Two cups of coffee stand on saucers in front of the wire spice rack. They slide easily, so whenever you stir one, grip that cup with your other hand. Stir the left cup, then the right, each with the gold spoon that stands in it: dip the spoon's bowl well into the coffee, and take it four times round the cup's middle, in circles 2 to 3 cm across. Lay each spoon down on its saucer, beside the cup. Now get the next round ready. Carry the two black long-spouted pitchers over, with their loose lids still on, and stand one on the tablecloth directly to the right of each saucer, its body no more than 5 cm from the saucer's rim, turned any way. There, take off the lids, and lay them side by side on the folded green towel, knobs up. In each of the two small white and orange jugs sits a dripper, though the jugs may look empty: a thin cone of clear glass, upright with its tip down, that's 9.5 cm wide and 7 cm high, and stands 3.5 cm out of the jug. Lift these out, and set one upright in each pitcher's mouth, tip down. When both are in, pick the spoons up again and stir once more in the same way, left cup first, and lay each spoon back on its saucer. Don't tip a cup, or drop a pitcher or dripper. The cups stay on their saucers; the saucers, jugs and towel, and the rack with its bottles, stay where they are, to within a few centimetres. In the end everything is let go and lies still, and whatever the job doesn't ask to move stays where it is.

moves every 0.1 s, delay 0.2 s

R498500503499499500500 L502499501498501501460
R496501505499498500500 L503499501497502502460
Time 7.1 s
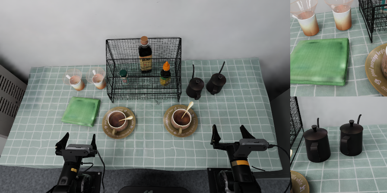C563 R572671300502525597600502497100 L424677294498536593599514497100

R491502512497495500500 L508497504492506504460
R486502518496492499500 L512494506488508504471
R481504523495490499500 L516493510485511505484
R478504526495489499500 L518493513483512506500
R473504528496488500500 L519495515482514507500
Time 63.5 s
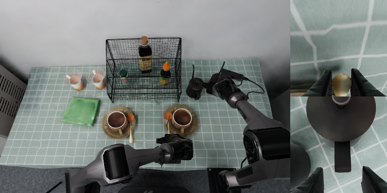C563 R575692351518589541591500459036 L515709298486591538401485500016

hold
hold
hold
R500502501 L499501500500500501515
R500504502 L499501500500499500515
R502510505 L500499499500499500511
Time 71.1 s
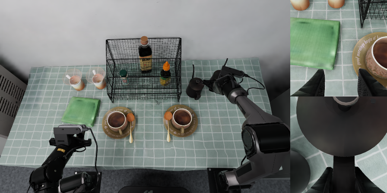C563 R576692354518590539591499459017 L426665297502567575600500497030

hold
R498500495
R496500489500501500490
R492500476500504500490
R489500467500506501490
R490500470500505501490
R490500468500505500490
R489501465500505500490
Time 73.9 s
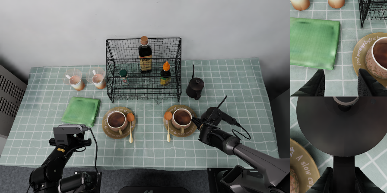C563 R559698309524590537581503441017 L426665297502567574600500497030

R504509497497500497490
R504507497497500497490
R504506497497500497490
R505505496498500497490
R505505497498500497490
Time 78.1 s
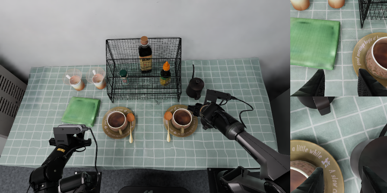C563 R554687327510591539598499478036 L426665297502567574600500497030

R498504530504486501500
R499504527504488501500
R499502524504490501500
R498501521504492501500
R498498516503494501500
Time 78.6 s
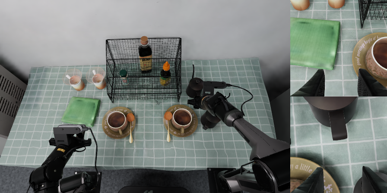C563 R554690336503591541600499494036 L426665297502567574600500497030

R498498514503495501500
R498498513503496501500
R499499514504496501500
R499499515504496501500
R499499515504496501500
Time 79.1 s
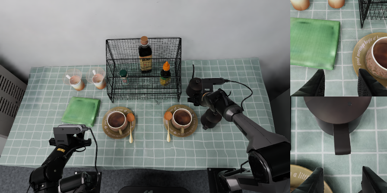C563 R554692340501591541600499500036 L426665297502567574600500497030

R498498513504497501500
R498497510504498501500
R498496508503498501500
R499495507503499501500
R499495507503499501500
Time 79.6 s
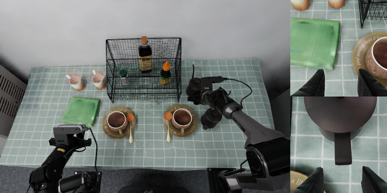C563 R554693342499591542600499503036 L426665297502567574600500497030

R499496506503499501500
R499496506503499501500
R499498504
R499498502
hold
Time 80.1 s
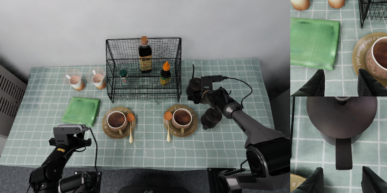C563 R554692343498590544600500504036 L426665297502567574600500497030

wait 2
R500502501
R500504502
R500510505
R500516507
R501519509
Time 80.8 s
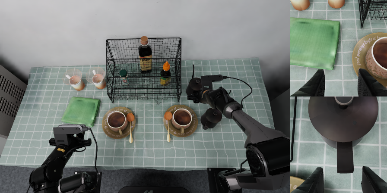C563 R554693345498590544600500504036 L426665297502567574600500497030

R501520509
R501516507
R501512505
R502506502
R502503501
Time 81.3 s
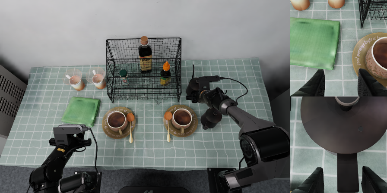C563 R554699347498590544600500505036 L426665297502567574600500497030

R502502500
R501502499
R501502499
R501502499
R501502499
R501502499
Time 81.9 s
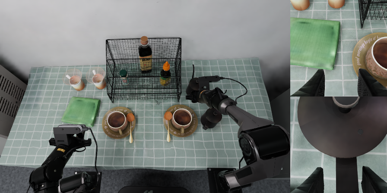C563 R554700348498589545600500504036 L426665297502567574600500497030

R500501499500499500464
R500501499500499500464
R501502499499500500480
R500502499499500500484
R500500499499500500484
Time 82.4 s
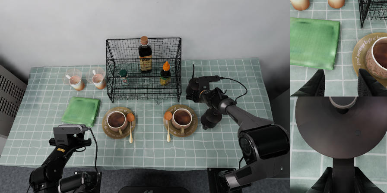C563 R554700348498589545600500504017 L426665297502567574600500497030

R500498499499500500484
R500490499
R501483499
R501477498
R500472500
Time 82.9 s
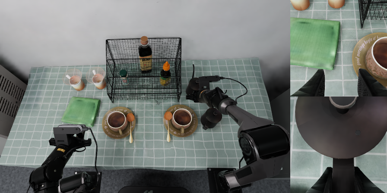C563 R554699347498591542600500505017 L426665297502567574600500497030

R498473504
R498476507505500501490
R497480508505500501490
R497483508505500501490
R497484508505500501490
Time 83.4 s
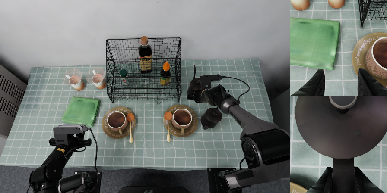C563 R555696345499592539600499504017 L426665297502567574600500497030

R497484509505500501490
R497484509505500501490
R497486508505499501490
R498491504503499501490
R498496502
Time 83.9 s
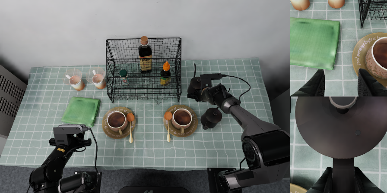C563 R555693347499591542600500504017 L426665297502567574600500497030

R499499502
hold
hold
hold
hold
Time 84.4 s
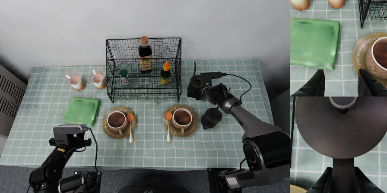C563 R554692347498590543600500505017 L426665297502567574600500497030

hold
R500496496
R499492491500499500490
R498482477500497500490
R497475463499495499490
R496471451497492499490
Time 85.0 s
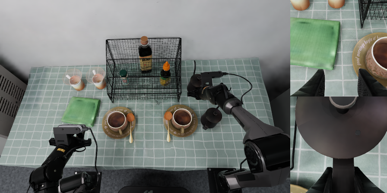C563 R554688346497589546600501506017 L426665297502567574600500497030

R494470445497490499490
R489471443497488499490
R484472442497487499490
R479480450496485499490
R475487457496485499490
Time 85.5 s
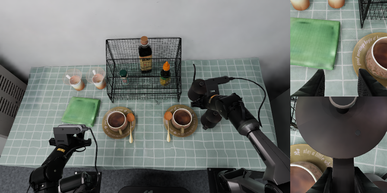C563 R550672327490588546598501519017 L426665297502567574600500497030

R476494466496486498490
R471501473497486498490
R467507477498485498490
R468510482498486499490
R468516486499487499490
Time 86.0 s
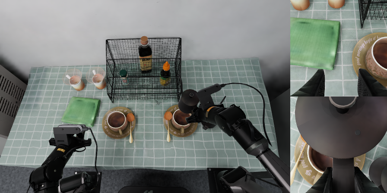C563 R536668313480589541590501543017 L426665297502567574600500497030

R466520489499488499490
R465524491499488498490
R465527493499489498490
R465530495499489498490
R466530496499489498490
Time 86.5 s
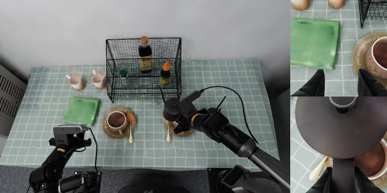C563 R522674308472589536581501559017 L426665297502567574600500497030

R468532497499490498490
R469534499499491498490
R471534500500492498490
R476534500500494498490
R482531500500495499490
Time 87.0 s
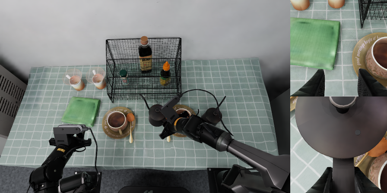C563 R509684308469589532573501569017 L426665297502567574600500497030

R487528500499497499490
R491524500499497498490
R495521499499498498490
R498519498
R500518497
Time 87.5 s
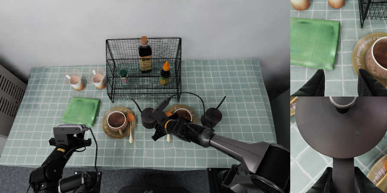C563 R503694309467589531569500572017 L426665297502567574600500497030

R501517497
R502515497
R502515496
R502515496
R503513496
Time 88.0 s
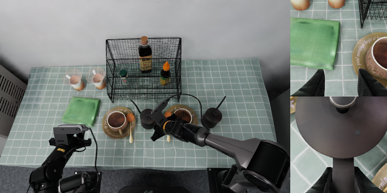C563 R502697309467589532569500572017 L426665297502567574600500497030

R503511496
R503510496
R503509496
R504509495
R504508495
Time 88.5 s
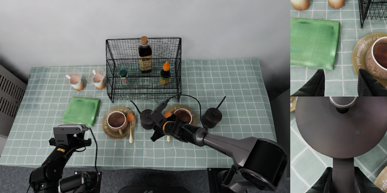C563 R502699309467589532569500572017 L426665297502567574600500497030

R504508495
R503506497
R502504498
R501503498
R502503498
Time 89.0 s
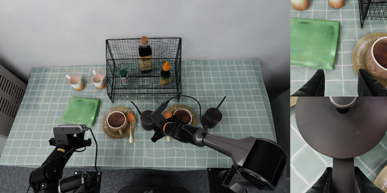C563 R502700309467589531569500572017 L426665297502567574600500497030

R502503499
R502503499
R502502499
R502502499
R502502499
R502502499
R501502499
R501502499
R501502499
R501502499
R501502499
hold
R501501499
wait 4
R501501500500500499520 L504500502500502500512
R501501500500500499520 L507500504499504499512
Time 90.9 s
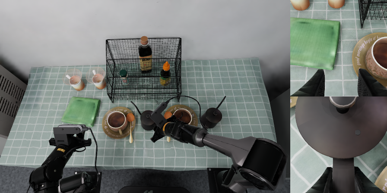C563 R502700309467589531569500572019 L426665297503567574600500497033

R501499499500500500515 L516498509499510498506
R501494500 L523496515499515498500
R502486499 L534496518499520498500
R504478498 L539496520499521497500
R504478499501502503500 L530496516500515497500
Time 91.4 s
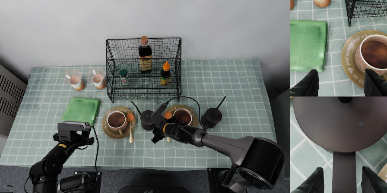C563 R504700307470590530568498574036 L435665301518570569597496478042

R510477500500503503500 L531496515501514498500
R517475500500505503500 L535497515501515498500
R521475500500505503500 L537497515501514498500
R529478502500508504500 L538497515501514498500
R535481503500509504500 L541497514501513499500
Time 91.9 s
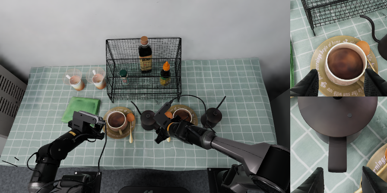C563 R508694306470590530570500572036 L447665307534570562591493458042

R539482504501510505500 L543498513501514499500
R528486503501508504500 L530498510501509499500
R528487502501509504500 L530498509501508499500
R533486502501510504500 L535500508501509500500
R540485502502512505500 L542498509501511499500
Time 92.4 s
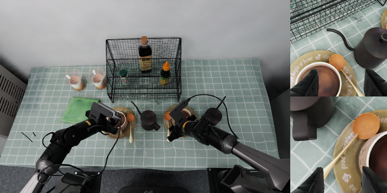C563 R524689307471590533578502563036 L463666312546571553581491442042

R530487502502509504500 L532498507501508499500
R529488501502509504500 L532499507501507499500
R533487500502511504500 L537500506502508499500
R539486499503512504500 L543500507502510500500
R528488499503510503500 L533499505502507500500
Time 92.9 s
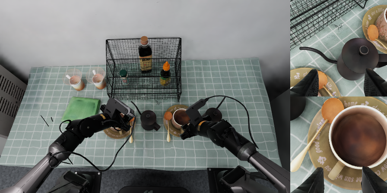C563 R539685307473589537586504552036 L478667315553572546572490432042

R527488498503509503500 L533499504502507499500
R530488498504511503500 L537500504502508499500
R535487497504513503500 L542500504502509500500
R525489497503510503500 L532499503502507500500
R523489496504510502500 L532500502502506499500
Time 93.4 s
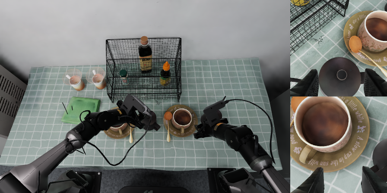C563 R551683305477588542592505540036 L492669316557572540564491424042

R526489495505511502500 L536501502502507500500
R531488495505513502500 L543502502503509500500
R520490497504509502500 L530500502502506499500
R519490496505509501500 L530500501503506499500
R523489495505512500500 L535501501503507499500
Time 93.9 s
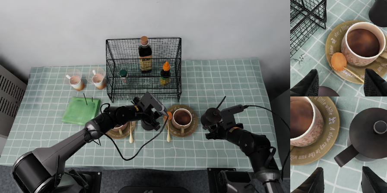C563 R563680303483586548597505525036 L507671318561572534556492417042

R527489494505514500500 L540501500503507499500
R528488493506515500500 L542502499503508499500
R528487492507516500500 L543502499503508499500
R524488493506514500500 L536501500503507499500
R524488493507516499500 L537502499503507499500
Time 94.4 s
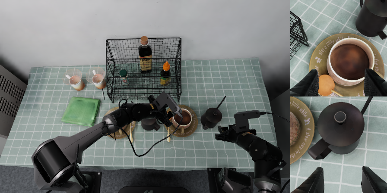C563 R573677300493584554600503508036 L521673318564571529547493412042

R526487492507518498500 L540503498503508500500
R521488494506515498500 L532502496502507500500
R522487494506516497500 L532503494502508500500
R526486492507519496500 L535504494502508500500
R530484491509523496500 L539505494503509500500
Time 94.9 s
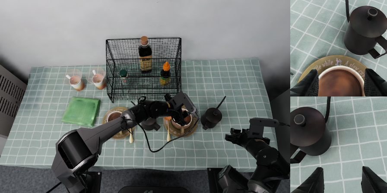C563 R583675296507581558599502486036 L535675320567570525539495408042

R530484490509524496500 L539506492503509500500
R528484490509523496500 L535506492503509500500
R528485490508523495500 L533505492503509500500
R526485490508523495500 L529504493503508500500
R525485491508521495500 L525503493502507500500
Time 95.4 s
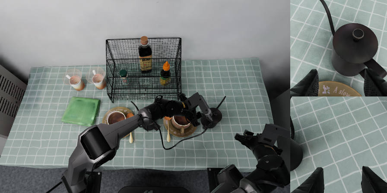C563 R594671292528576559590500457036 L551679319570568520530497405042

R519488493506516495500 L517501494502505500500
R516489494505513495500 L514501494502505500500
R515489495506512496500 L512500494502504500500
R514489495505511495500 L512499494502504500500
R511489497505508496500 L508499494502504500500
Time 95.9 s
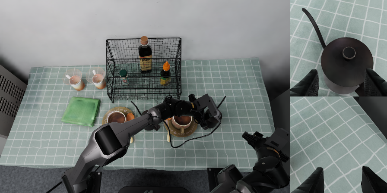C563 R601669289542572555579500439036 L559681319572567517524498403042

R511489497505508496500 L508499494502503500500
R510490497504507495500 L508499494502503500500
R511489496504508495500 L509498494501503500500
R509490497504507496500 L507498494501503500500
R508490498504506496500 L505498494
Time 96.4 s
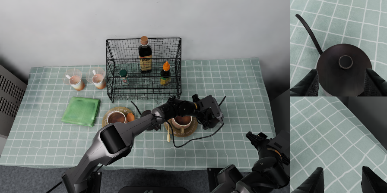C563 R604668287548570552574500432036 L562682318573567515521499402042

R507490498504505496500 L505498495
R506490499504505496500 L504497494
R505491500504503496500 L503497494
R505491501504503497500 L502496495
R504491501504502497500 L501496495
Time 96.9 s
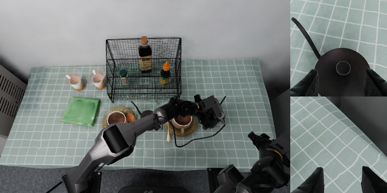C563 R605667286551570550570500429036 L564683318573567515520499402042

R504491501504502497500 L501497495
R503492501503501497500 L501497496
R502494501502500498500 L501497496
R501496501 L500497497
R500497501 L500496499
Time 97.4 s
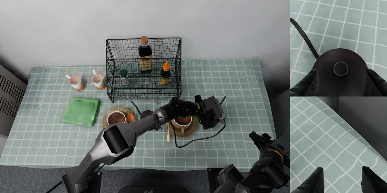C563 R606666286554567551569500428036 L564683317573567514520500402042

R500498501 L500497500
R500498500 L500497500
L500497500
L500498500
hold
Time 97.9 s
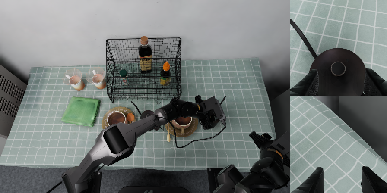C563 R606665286554566552569500428036 L564682317573567514519500402042

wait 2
L501502501
L503504501
L507509503501501500500
L511515505
L511520505
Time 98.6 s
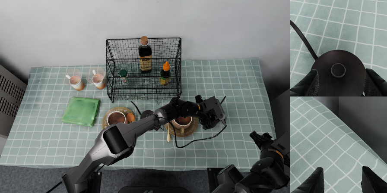C563 R606665286554566552569500428036 L565682318573566515519500402042

L510521505
L507516503
L505511502
L503507501
L502506501
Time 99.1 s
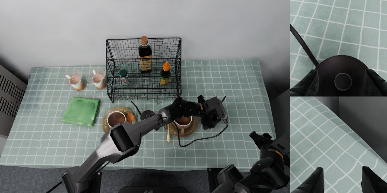C563 R606665286554567552569500428036 L568687319573566514519500402042

L501506501
L500506501
L500506500
L500506500
L500506500500500501460
L500504500500500500460
